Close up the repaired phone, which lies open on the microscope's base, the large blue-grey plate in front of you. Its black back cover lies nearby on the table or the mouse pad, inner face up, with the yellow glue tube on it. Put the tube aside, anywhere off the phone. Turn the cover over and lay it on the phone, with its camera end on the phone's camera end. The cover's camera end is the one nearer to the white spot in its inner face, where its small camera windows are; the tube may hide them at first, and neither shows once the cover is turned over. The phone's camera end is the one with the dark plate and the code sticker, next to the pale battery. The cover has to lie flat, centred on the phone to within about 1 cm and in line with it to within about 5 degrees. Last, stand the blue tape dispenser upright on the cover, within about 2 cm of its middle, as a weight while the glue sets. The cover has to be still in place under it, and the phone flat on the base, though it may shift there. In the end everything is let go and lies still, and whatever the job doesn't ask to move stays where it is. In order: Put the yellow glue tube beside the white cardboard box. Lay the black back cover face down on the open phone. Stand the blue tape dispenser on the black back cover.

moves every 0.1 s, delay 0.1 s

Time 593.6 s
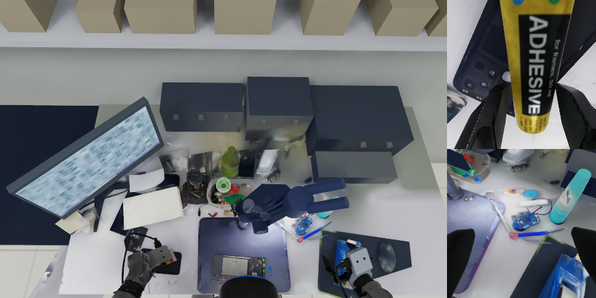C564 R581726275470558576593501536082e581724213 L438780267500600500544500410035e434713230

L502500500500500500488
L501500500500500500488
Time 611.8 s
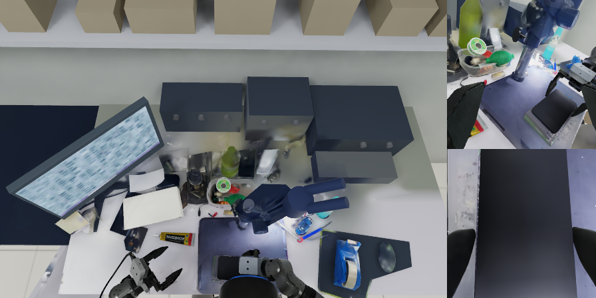C564 R517775265439579503507501600081e573735230 L465734270580509559559469425082e438704208

hold
hold
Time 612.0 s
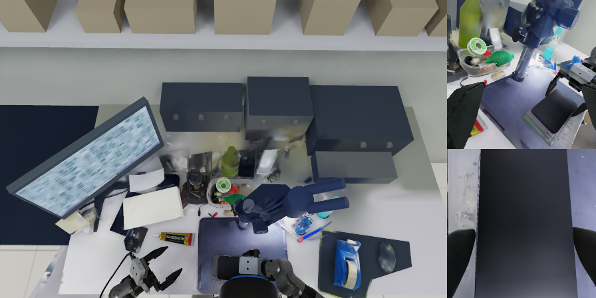C564 R517775265439579503507502600081e573735230 L465734270580509559559469425082e438704208

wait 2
R500497501
R500493502
R499484502
R499477502
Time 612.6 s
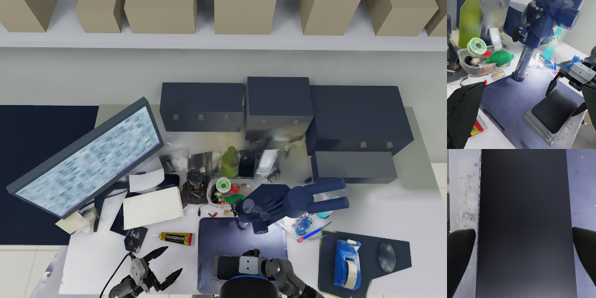C564 R517774265439579502507502600081e573735231 L465734270580509559559469425082e438704208

R508479503503502503500
R516485503504504505500
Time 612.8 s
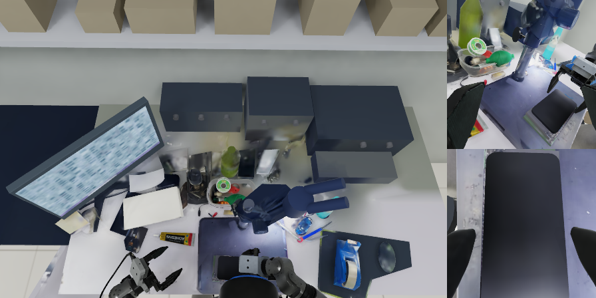C564 R517770265438578503507502600081e574734231 L465734270580509559559469425082e438704208

R532481508508509512500
R542474513511512519500
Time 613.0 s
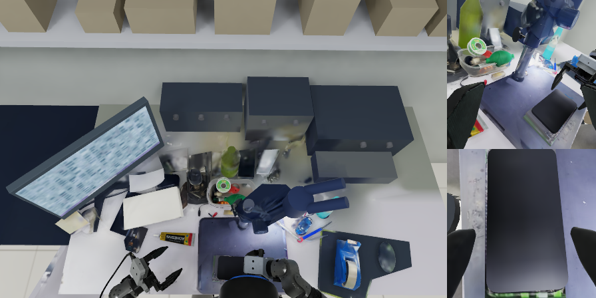C564 R522768264435575506512502599081e577731224 L465734270580509559559469425082e438704208

R558467517513518522500
R566463521513523523500
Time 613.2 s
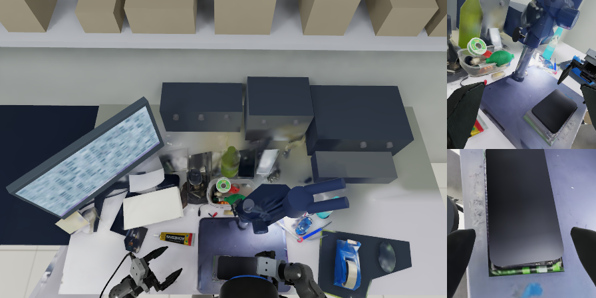C564 R531765265427566515521501598081e579726215 L465734270580509559559469425082e438704208

R572465519510528520488
R573468514506531517488
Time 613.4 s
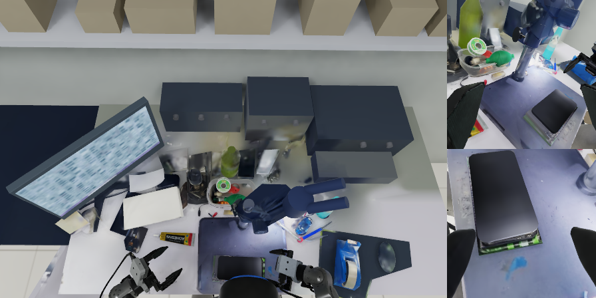C564 R539760267423558527533500594079e580723210 L465734270580509559559469425082e438704208

R572475509502533513484
R570479505499534510490e492492484
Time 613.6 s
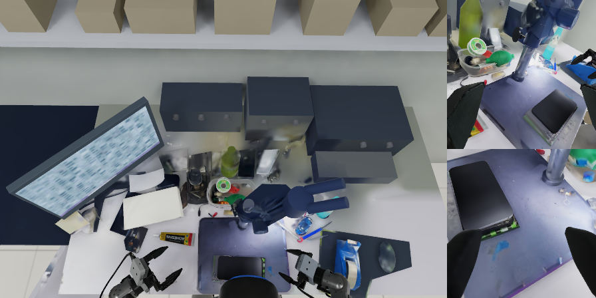C564 R551756270424549542550503587069e579721205 L465734270580509559559469425082e438704208

R566484501496535505494
R564487498494536503500
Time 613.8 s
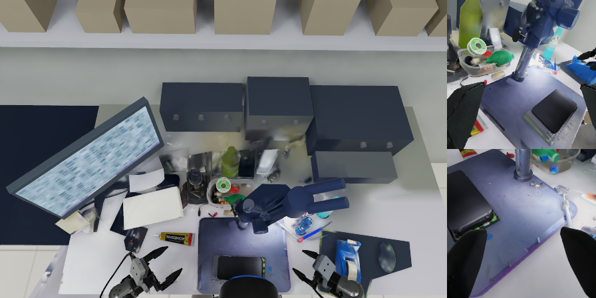C564 R565752271433545559569508572062e577719202 L465734270580509559559469425082e438704208

R560491495494536499500
R557494495494536497500
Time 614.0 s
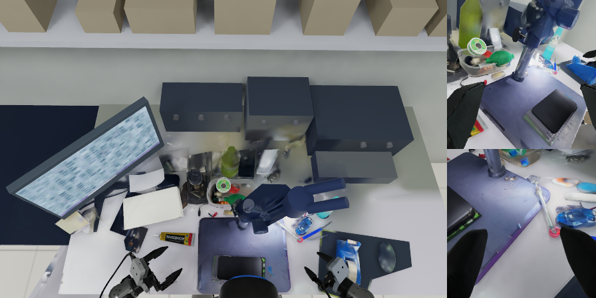C564 R575751270447548570583512555062e576717199 L465734270580509559559469425082e438704208

R553496492494536494500
R551496492494535493500
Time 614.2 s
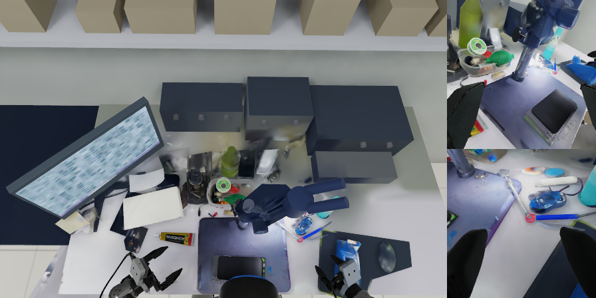C564 R584751269464552578593511536062e574716197 L465734270580509559559469425082e438704208

R548498490494535491500
R546499489495534489500
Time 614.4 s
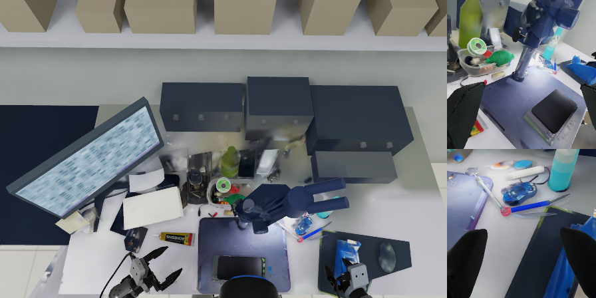C564 R592751268483555582599508515062e572716195 L465734270580509559559469425082e438704208

R541500488495532489500e487510498
R538500488495529489500e489513501
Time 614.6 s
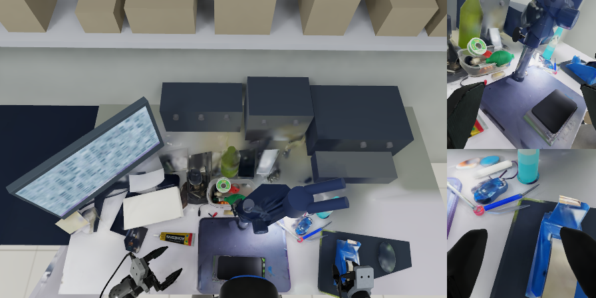C564 R598751267502557582600503495062e570717195 L465734270580509559559469425082e438704208

R530500490496522490500
R524500489495517492500
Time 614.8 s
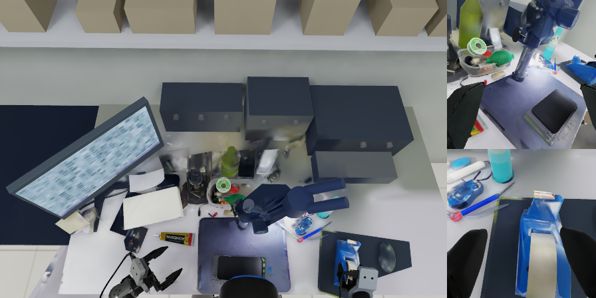C564 R603751266516558580598499481062e568719195 L465734270580509559559469425082e438704208

R515499492497509494500
R510498495498504496500
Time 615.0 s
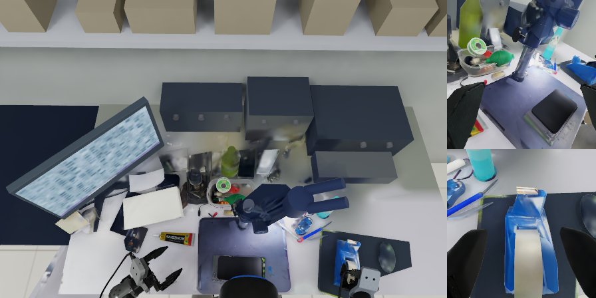C564 R606752265523559578597496475062e568720195 L465734270580509559559469425082e438704208

R506498496499502497500
R506498496498501497500
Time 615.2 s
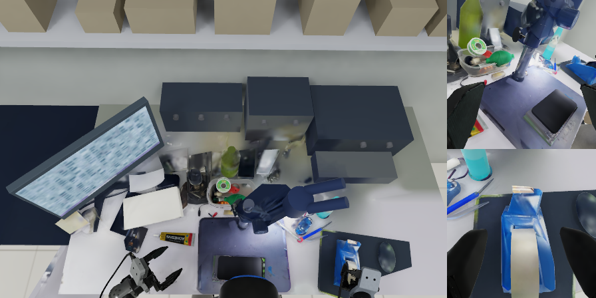C564 R606752265523559577597496474062e567721195 L465734270580509559559469425082e438704208

R506498497498501498500
R505497497
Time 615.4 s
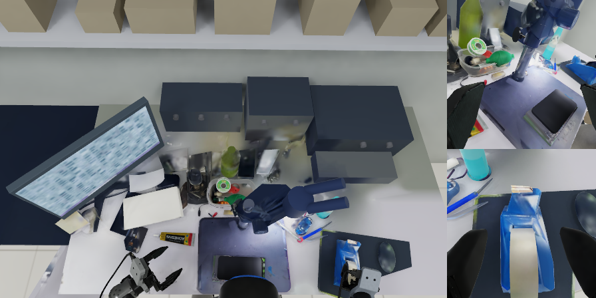C564 R606751265524559577596495474062e568720195 L465734270580509559559469425082e438704208

R504498497
R502499498
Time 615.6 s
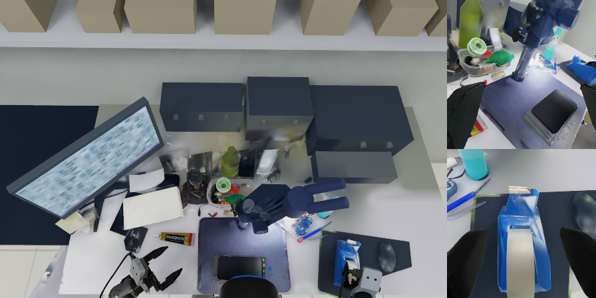C564 R607751265525559577596494474062e568720195 L465734270580509559559469425082e438704208

hold
hold
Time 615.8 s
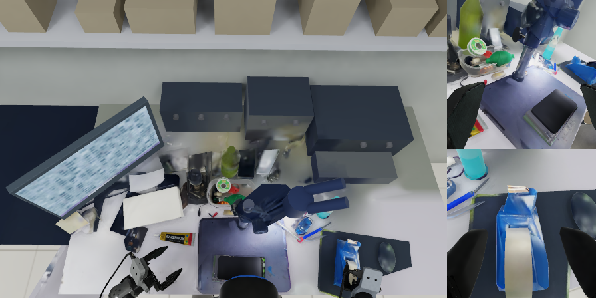C564 R607751264525559576596494473062e568720195 L465734270580509559559469425082e438704208

R501505500
R500511502500499500500
R499522504500498500500
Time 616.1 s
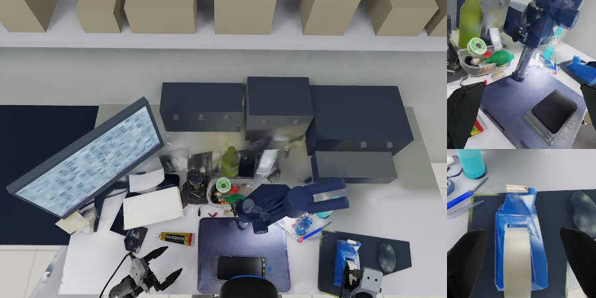C564 R607752265526559576596493474062e568721196 L465734270580509559559469425082e438704208

R498530506500497500500
R498528504
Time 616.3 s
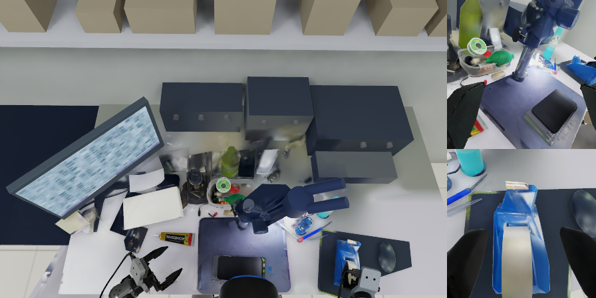C564 R607756265525559577596492474062e567722197 L465734270580509559559469425082e438704208

R498523502
R498513501500499501460
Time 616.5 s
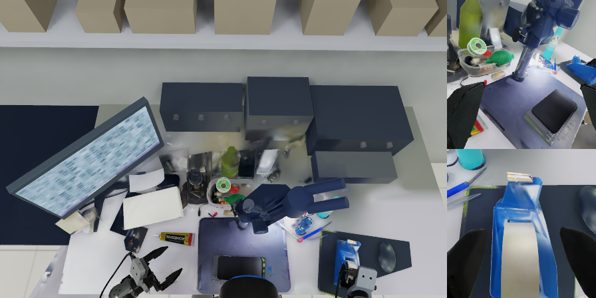C564 R608761266525559577597492475062e567723198 L465734270580509559559469425082e438704208

R498507501501499501460
R498503501501499501460
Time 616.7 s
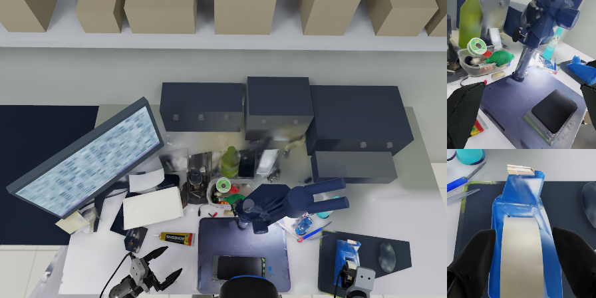C564 R607762266523559577597493476029e567724198 L465734270580509559559469425082e438704208

R499502501501500501471
R500502500500501500476
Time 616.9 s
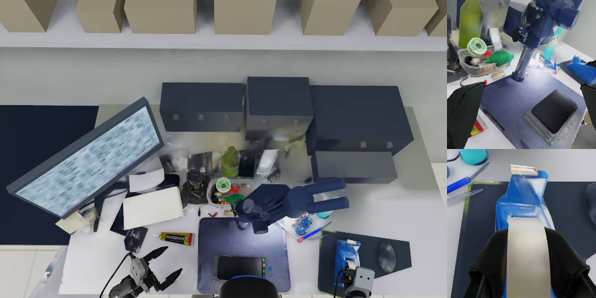C564 R607762266523559577597493477026e567724198 L465734270580509559559469425082e438704208

R500502501500500500476
R500502501500500500476
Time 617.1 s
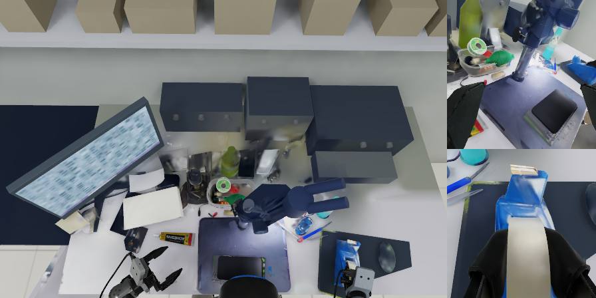C564 R607762266523559577597493477026e566724198 L465734270580509559559469425082e438704208

hold
hold
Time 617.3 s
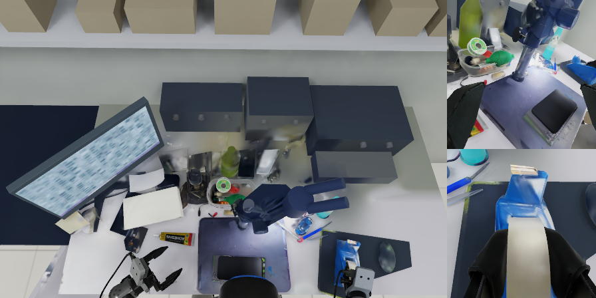C564 R607762266523559578597493477026e566724198 L465734270580509559559469425082e438704208

hold
hold
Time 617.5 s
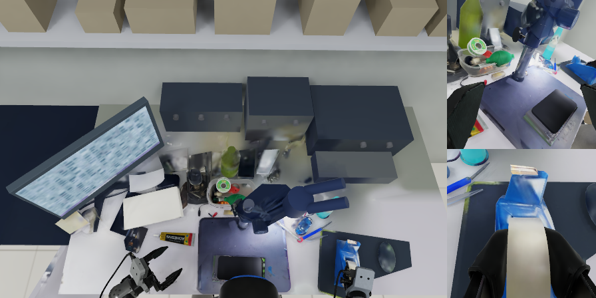C564 R607762266523559578597493477026e567724198 L465734270580509559559469425082e438704208

R500493500
R500485500
R499469501
R499455503
